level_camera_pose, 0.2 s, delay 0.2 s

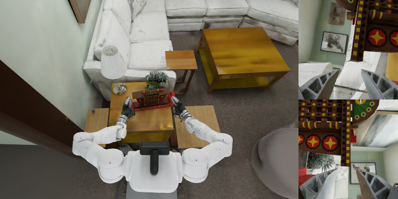R 194 1160 676, -50 -1 87, 1 -100 -1, 37. L -179 1154 655, 24 -3 97, 16 99 -1, 36. Camera 1389, -1 87 50, 100 1 0
R548790419450499587501400499037 L455789414524497597516599499036

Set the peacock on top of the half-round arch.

R550790417451499587500400499037 L446786413506497600540592500037
